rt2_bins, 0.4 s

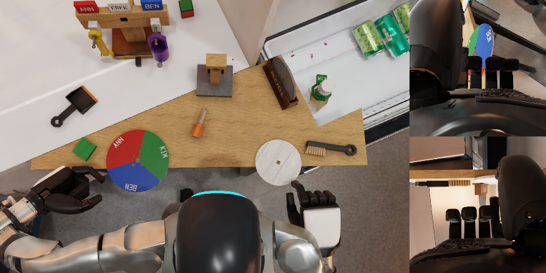R 97 -192 29, 68 58 -45, 57 -3 82, 34, tips -65 75 187, -70 127 191, -56 85 122, -74 95 116, -93 101 109. L 106 277 78, 10 -99 6, -86 -5 51, 36, tips -25 -67 197, -26 -124 202, -29 -83 134, -49 -87 131, -70 -93 128. Camera 81 27 878, 18 0 -98, -1 -100 0

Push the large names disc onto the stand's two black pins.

0 133 133 121 110 118 123 175 128 128 128 128 128 128 128 128 128 128 128 128 128 128 128 125 132 124 121 145 139 167 128 128 128 128 128 128 128 128 128 128 128 128 128 128 128
